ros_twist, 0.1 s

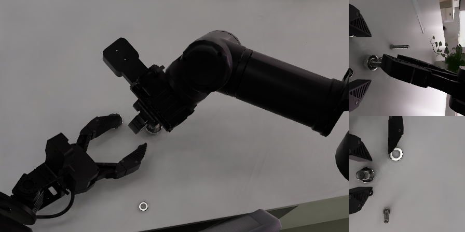R 502 49 74, 20 14 -97, 55 -84 0, 48. L 480 93 41, 49 -78 -38, -84 -54 3, 78. Camera 158 59 1033, 33 -6 -94, -17 -98 0

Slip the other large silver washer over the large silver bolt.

right_twist: {linear: {x: -0.002, y: -0.006, z: 0.046}, angular: {x: 0.43, y: -0.42, z: 0.23}}
right_gripper: {position: 0.048}
left_twist: {linear: {x: 0.036, y: 0.025, z: 0.008}, angular: {x: 0.44, y: 0.44, z: 0.28}}
left_gripper: {position: 0.062}
